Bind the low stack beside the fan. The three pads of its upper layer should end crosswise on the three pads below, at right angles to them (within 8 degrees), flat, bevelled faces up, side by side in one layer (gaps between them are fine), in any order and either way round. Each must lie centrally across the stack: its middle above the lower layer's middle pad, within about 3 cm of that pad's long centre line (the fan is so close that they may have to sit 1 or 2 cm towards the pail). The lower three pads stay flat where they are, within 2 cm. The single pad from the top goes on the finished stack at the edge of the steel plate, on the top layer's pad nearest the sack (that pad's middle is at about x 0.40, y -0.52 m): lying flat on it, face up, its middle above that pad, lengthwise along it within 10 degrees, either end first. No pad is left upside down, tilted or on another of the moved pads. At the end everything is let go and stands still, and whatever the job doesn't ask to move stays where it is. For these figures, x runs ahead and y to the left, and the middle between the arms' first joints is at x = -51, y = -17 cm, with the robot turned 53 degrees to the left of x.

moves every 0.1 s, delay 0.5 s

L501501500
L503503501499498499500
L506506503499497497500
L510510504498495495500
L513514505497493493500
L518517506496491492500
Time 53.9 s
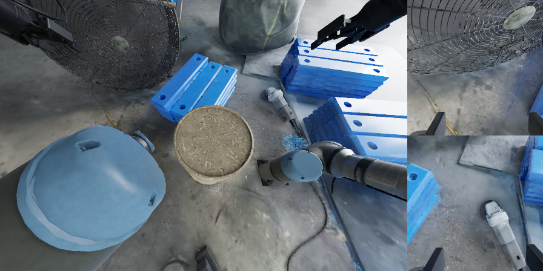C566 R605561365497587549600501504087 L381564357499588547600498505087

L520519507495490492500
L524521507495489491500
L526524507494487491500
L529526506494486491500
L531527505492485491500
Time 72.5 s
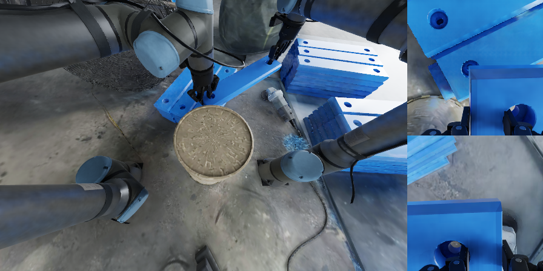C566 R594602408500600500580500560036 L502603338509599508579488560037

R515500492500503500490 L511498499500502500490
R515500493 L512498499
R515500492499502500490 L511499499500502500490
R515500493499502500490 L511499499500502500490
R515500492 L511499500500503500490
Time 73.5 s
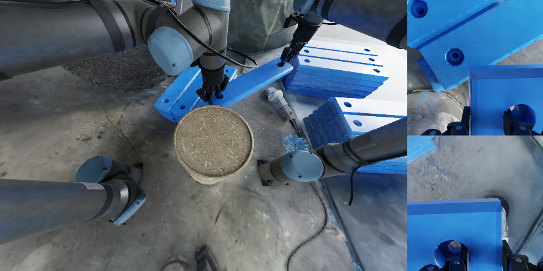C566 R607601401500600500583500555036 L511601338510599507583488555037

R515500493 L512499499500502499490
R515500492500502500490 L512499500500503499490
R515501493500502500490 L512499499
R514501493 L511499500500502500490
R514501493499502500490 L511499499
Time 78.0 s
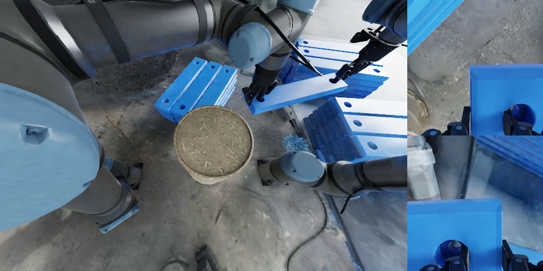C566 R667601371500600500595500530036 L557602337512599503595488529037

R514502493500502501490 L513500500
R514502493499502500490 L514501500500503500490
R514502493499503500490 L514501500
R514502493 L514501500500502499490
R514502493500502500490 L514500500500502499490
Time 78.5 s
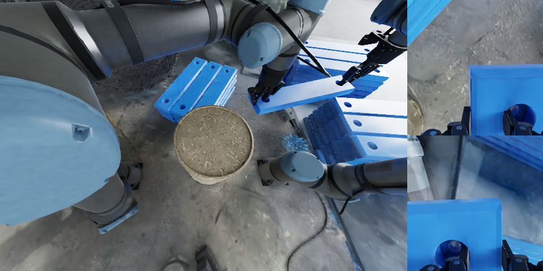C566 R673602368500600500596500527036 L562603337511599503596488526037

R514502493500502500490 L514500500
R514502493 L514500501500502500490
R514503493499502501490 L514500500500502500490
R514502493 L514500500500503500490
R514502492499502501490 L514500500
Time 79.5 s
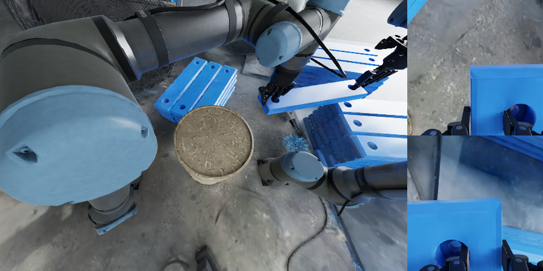C566 R687602361500600500598500521036 L574603338511599502597488520036

R514502492 L515500500500502500490
R514502492499502501490 L515500500500503500490
R514502492500502500490 L515501500
R514503492500503500490 L515501500500502499490
R513502493 L514500499500502499490
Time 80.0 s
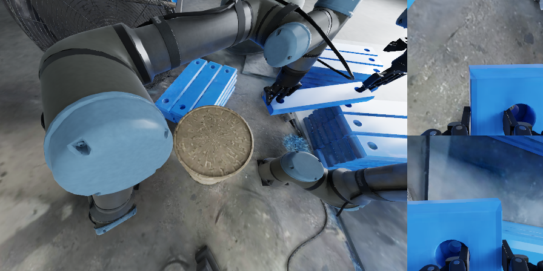C566 R693602358500600501598499517036 L579603338512599502598488517036

R512503493 L513500499
R511502494499501501490 L512499499500502500490
R510503494 L511500499
R509502496499502501490 L510500500500502500490
R506502497 L508501500
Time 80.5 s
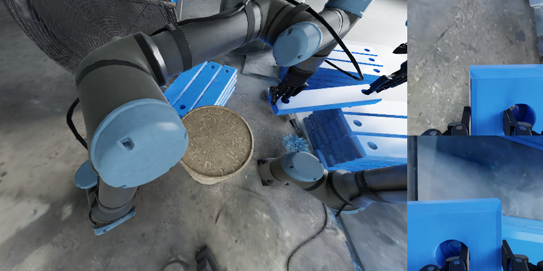C566 R699603354500600501599499514036 L585604338512599501598488514036

R506503498 L507502499
R505503498 L507504498
R506504499500500500490 L508505497
R506503499 L507504498500500499490
R505504499 L506504498
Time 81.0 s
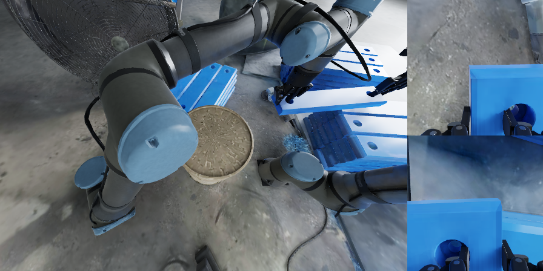C566 R704603351500600500599500512036 L589604338512599501599488511036

R504504499 L506503498
R504503500499500499490 L506503498
R504503500 L505503498
R503503500 L505503498500501499490
R502503500 L504502499
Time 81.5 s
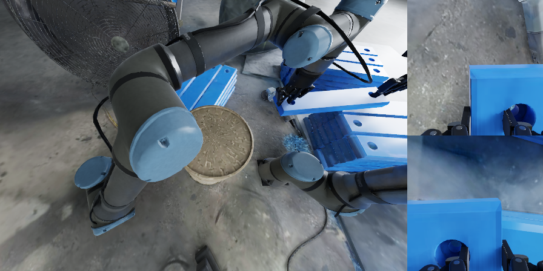C566 R707603350500600501599500511036 L592605338512599501599488511036

R502504499 L504502499
R502504500 L503502499
R501504500 L503503499
R501504500 L503503499
R501504500 L503504498
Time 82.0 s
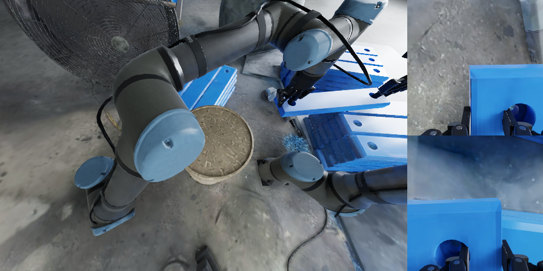C566 R708604350501600500599499511036 L593606338512599501599488511036

R501505499 L503504498
R501505499 L502504498500500499490
R501505499 L502503499
R500505500 L502503499
R501505500 L502501499
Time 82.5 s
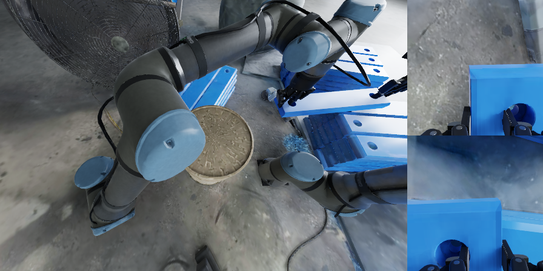C566 R709604350502600500599498511036 L594607338513599501599487510036

R501505500 L502502499
R501504500 L502501499
R500503500 L502501499
R500503500
R500503500
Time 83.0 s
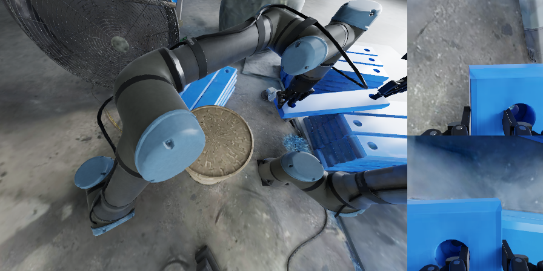C566 R709605350502600500599498511036 L594609337513599501599487510036

R500502500
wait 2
L501501499
L501501499
L501501499
L501501499
L501501499
L501501499
L501501499500500499518
L501501499500500499518
L501501499500500500518
L500501499500500501512
hold
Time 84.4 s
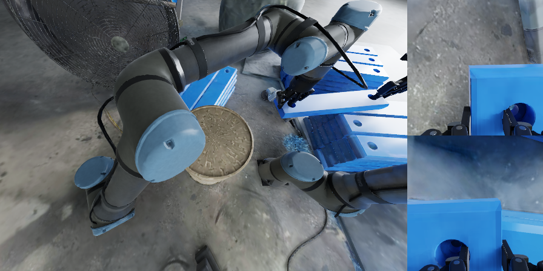C566 R710606350501600500599499511036 L595609337513599501599487510036

L500502500
hold
hold
hold
hold
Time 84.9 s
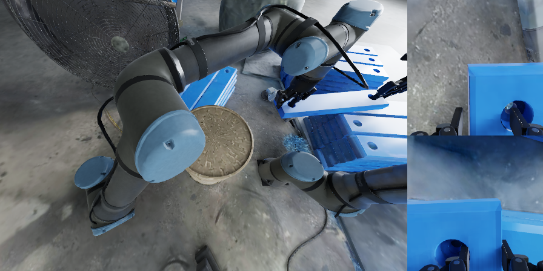C566 R710606350501600500599499511036 L595609337514599502599486510054

hold
L499494500
L498488500
L499490500
R500501499 L499488500
R501501499 L498486500
L498488500
R502501499 L498487500
R502500499 L498485500
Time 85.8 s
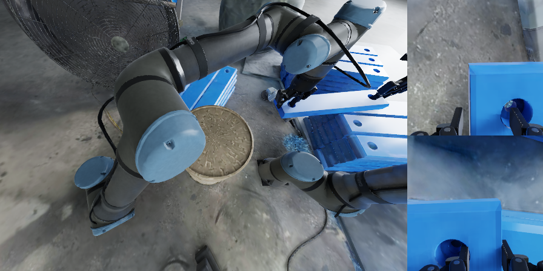C566 R710606350501600500599499511036 L595607337513599501599487510054

R502500499 L498487500
R503499499500501499490 L493493501500501500500
R504499499 L489496501500502500500
R506499499 L485496501
R506499499 L485496501500503500500
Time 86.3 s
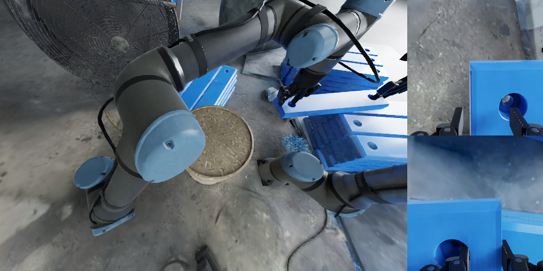C566 R710606350501600500599499511036 L594603337513599501599487511054

R507499499 L485497501
R507499499 L485497501500503500500
R508499499 L485497500500503500500
R508498499501501499490 L485497500500503500500
R508498499 L485497500500503501500
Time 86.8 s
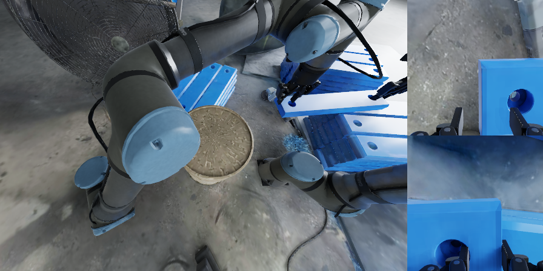C566 R710606350501600500599499510036 L590600337513599501599487509054

R508498500 L485497501
R509499500 L485497501501503501500
R509499499500501499490 L484498501
R510498499 L485498501500503500500
R510498499500502499490 L485498501500503500500
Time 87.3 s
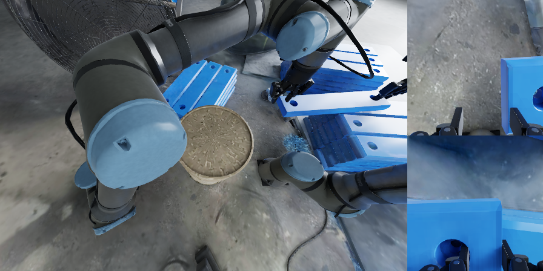C566 R712607349501600500599499510036 L584600337512599500599488504054

R511498499 L485498501500503500500
R512499498 L485498500500503500500
R513498498500501500490 L484498501500503501500
R513498498500502500490 L485498500500503501500
R514498498 L485499501
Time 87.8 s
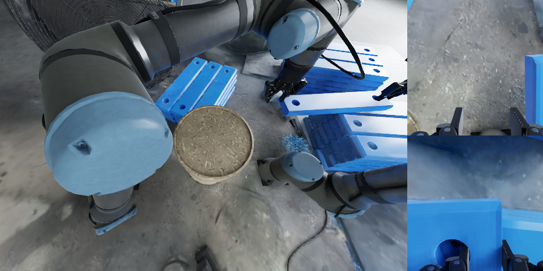C566 R715607349502600500600498509036 L577599337511599500599489500054

R515498498500502499490 L485499501500502500500
R517498497500502499490 L485499501500503500500
R518498497 L484499500500503500500
R519498497501502500490 L485499500500503500500
R518498497501502500490 L485499500501503500500
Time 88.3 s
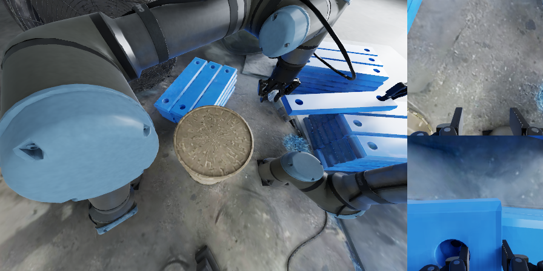C566 R720606348501600500600499507036 L570599337510600499599490496054

R518498497501503499490 L485500501501503501500
R518498497 L484500501500503501500
R519498498500503499490 L484500501
R516497498 L488500500500502500500
R515498498 L488500500501502500500
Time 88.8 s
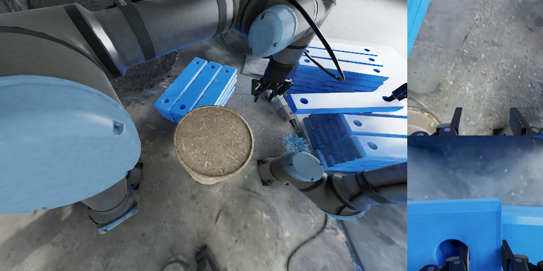C566 R727606347501600500600499504036 L564600337509600498599491492054

R516498498500502499490 L487500501501503500500
R518498497 L484501501500503501500
R518498497500503499490 L485501501
R518498497 L485501500500502501500
R515498498 L487501500
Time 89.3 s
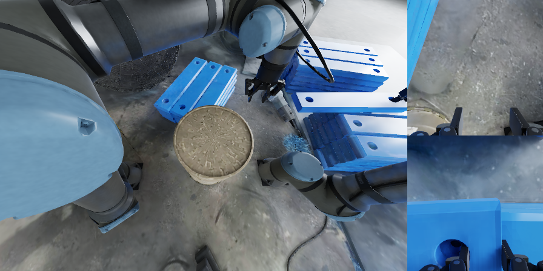C566 R734606346501600500600499500036 L557600337508600498599492488054

R515498498500502500490 L488501501500503500500
R516498497 L487502501
R519498497 L485502500500503500500
R518498497501502499490 L484502500500503501500
R518498497 L485502501500503501500
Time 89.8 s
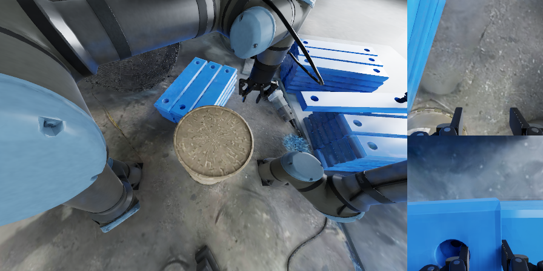C566 R740606345502600500600498497036 L551601337507600498599493485054

R515498498 L488501501
R515498498500501499514 L488502500501502500500
R515498497500501500508 L487502500501503500500
R519498497500501499508 L484504500500503500500
R518498497 L484503501500503501500
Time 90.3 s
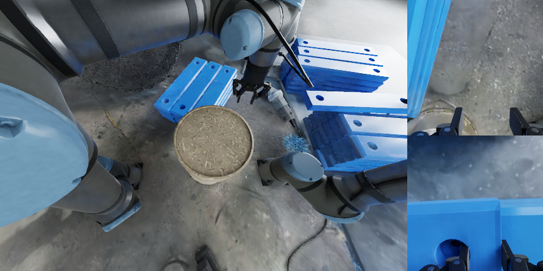C566 R747606344501600500600499495036 L545602337506600497598494480054

R519499497 L484504501
R515498497 L488502501501502501500
R515499497 L488503500500502500500
R515499497 L488503500500503500500
R519499496 L484505500500503500500
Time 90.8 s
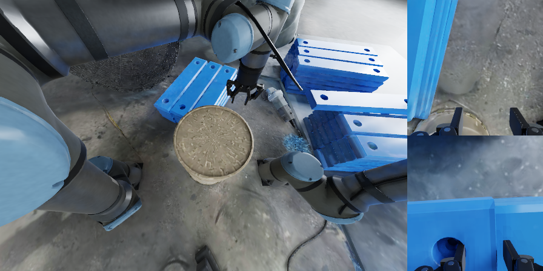C566 R753606343501600500600499493044 L539604337505600497597495477054

R519499496 L485505501500503500500
R519499496 L484505501
R515499497 L488503501500502501500
R514499497 L488503500500502501500
R515499497 L487504500500503501500
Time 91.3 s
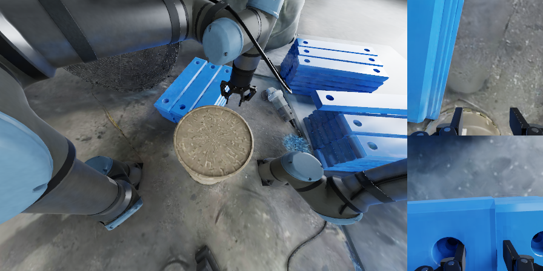C566 R760606342502600500600498493044 L533606337504600497596496473054

R519499496 L485506500
R519499496 L485506501501503500500
R519499496 L485506501
R515499497 L487505500500503500500
R515499497 L488505500500502501500
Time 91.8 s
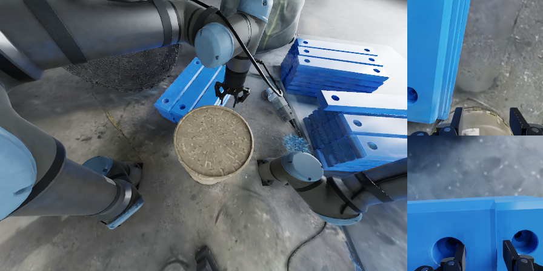C566 R766606341502600500600498493044 L527608338503600497595497470054

R515499496 L487506500500503501500
R518499496 L485507500
R518499496 L485507501500503500500
R518499496 L485507501
R515499496 L487505501500503500500
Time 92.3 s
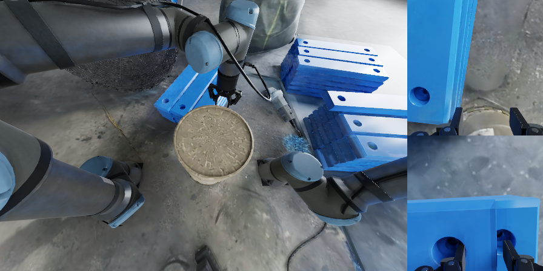C566 R773606340502600500600498493044 L521611338502600497594497466054

R513499497 L489504500
R500500500 L500500500500500500500
R500500500500500500500 L500500500500500500500
L502499500
R498502499 L498500500
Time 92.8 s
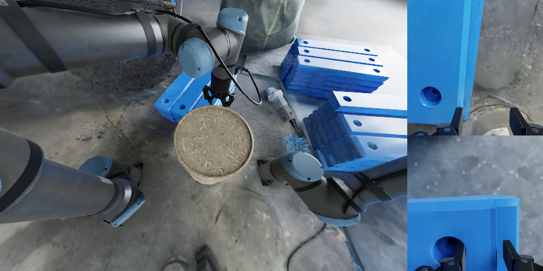C566 R780606339502600500600498493044 L515614338501600496593498462054

hold
hold
hold
hold
hold
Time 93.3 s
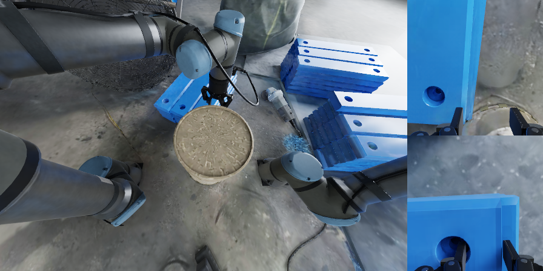C566 R780606339501600499600499493044 L514615338501600496592498461054

R501499500 L499500500
R502499500
R504498500 L499501499
R505499499 L498501500
R505499499 L498502500
R505500499 L497502500
R506499499500500499500 L498502499
R507499498 L497501499501501500500
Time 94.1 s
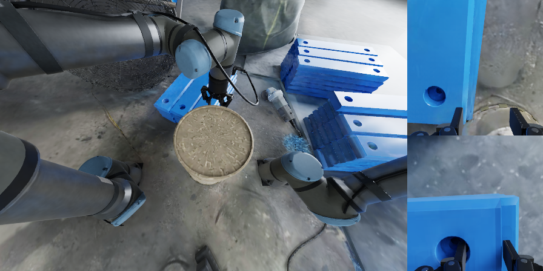C566 R780606339501600499600499493044 L514615338501600496592498461054

R507499498 L498501500
R507499498 L498502500
R504499499500500499511 L495504500500501501500
R501499499500500499511 L490507500
R500500499500500499510 L491505500
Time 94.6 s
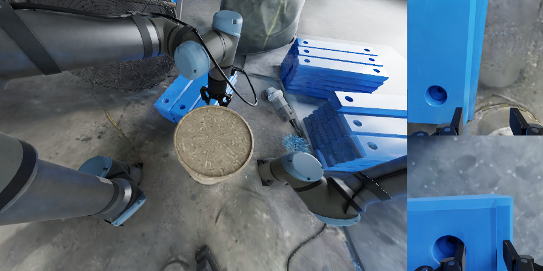C566 R782606339501600500600499494044 L513615338501600496592498461054

R499494500 L492505500500502500500
R498490500 L493504500
R498488500 L492506500
R498489501 L493505500500501501500
R499489501 L494505500
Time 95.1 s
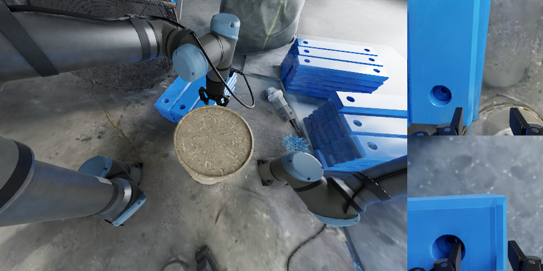C566 R783606338502600500600498494055 L510617338500600497592499460054

R498491501 L494504500
R499492501 L495504500
R499492501 L495503500500501500500
R499491501 L496503500
R499495501 L496503500
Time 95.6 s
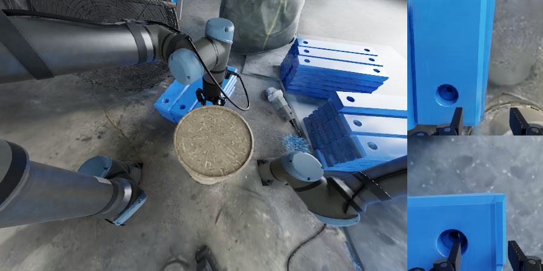C566 R783602338502600500600498494055 L507619338500600497591499458054

R499496501 L497503500
R500495501 L496502500
R499497500 L497502500500501500500
R500496501 L497502500
R499498501 L498502500
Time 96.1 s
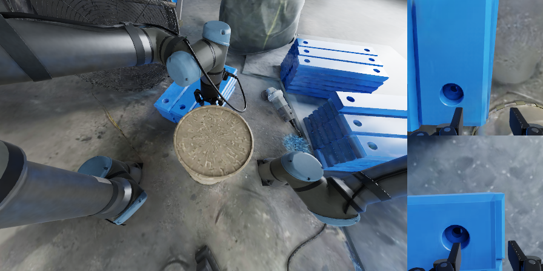C566 R782599338502600500600498494055 L505620338499600497590499457054

R500497501 L497502500
R499499501 L498502500
R499497500 L498502500
R499498501 L498502500500501501500
R500497501 L497502500
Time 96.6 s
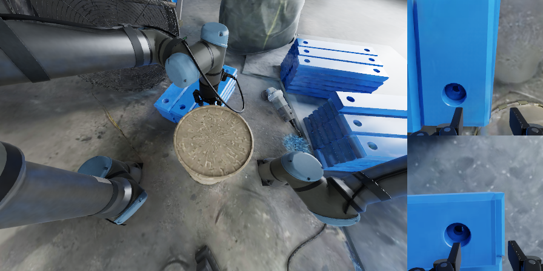C566 R782597338503600500600497494055 L504621338499600497590499456054

R500497501 L497502500
R500497500 L498502500
R499498500 L498502500
R500497501 L498502500
R500498501 L498502500
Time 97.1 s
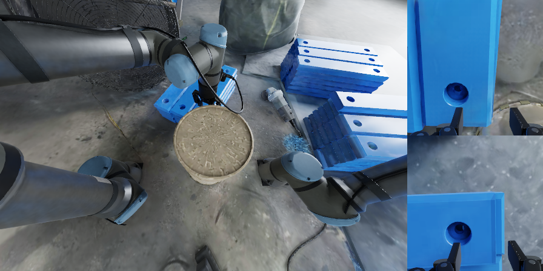C566 R782596338502600500600498494055 L503621338499600497590500455054

hold
hold
hold
hold
hold
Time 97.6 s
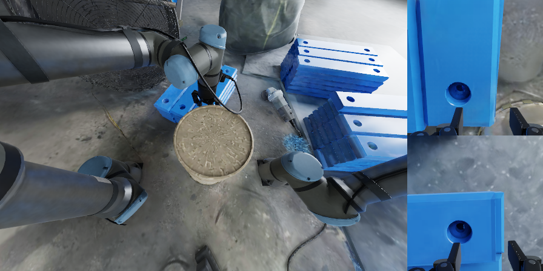C566 R782594338503600500600497494055 L502622338498600497589500455054

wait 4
R498500506
R492502523500498500500
R483504550501495500500
R472507578501491500500
R458510603502489500500
R441511622502487500500
R423512637503485499500
R445509590501489500500
